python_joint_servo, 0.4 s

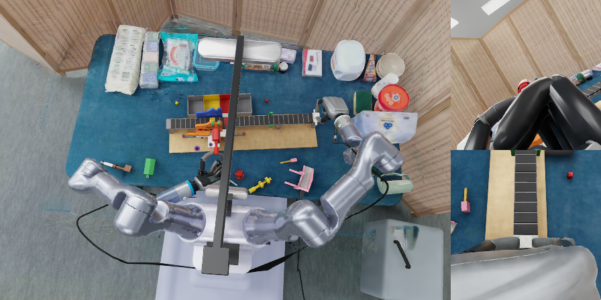R joints 55 -63 -15 -81 -62 43 20, 466 -331 115, -6 50 -87, 99 13 0, 16, tips -10 102 113, -23 124 133, -28 81 85, -45 82 78, -63 85 73. L joints -24 -91 12 -117 96 59 195, 249 53 202, 98 -2 22, 9 -86 -50, 15, tips -6 94 115, 14 114 144, 16 84 79, 34 89 74, 51 87 66. Camera -70 -10 1304, 29 3 -96, 9 -100 0
right.servo_j([0.967, -1.095, -0.260, -1.412, -1.078, 0.747, 0.347])
right.gripper.move(0.016)
right.move_thumb(-0.010, 0.102, 0.113)
right.move_index(-0.023, 0.124, 0.133)
right.move_middle(-0.028, 0.081, 0.085)
right.move_ring(-0.045, 0.082, 0.078)
right.move_little(-0.063, 0.085, 0.073)
left.servo_j([-0.419, -1.594, 0.207, -2.036, 1.680, 1.023, 3.402])
left.gripper.move(0.015)
left.move_thumb(-0.006, 0.094, 0.115)
left.move_index(0.014, 0.114, 0.144)
left.move_middle(0.016, 0.084, 0.079)
left.move_ring(0.034, 0.089, 0.074)
left.move_little(0.051, 0.087, 0.066)

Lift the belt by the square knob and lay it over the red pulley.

right.servo_j([1.044, -0.917, -0.255, -1.571, -1.072, 0.690, 0.353])
right.gripper.move(0.000)
right.move_thumb(-0.010, 0.102, 0.114)
left.gripper.move(0.000)
left.move_thumb(-0.006, 0.094, 0.116)
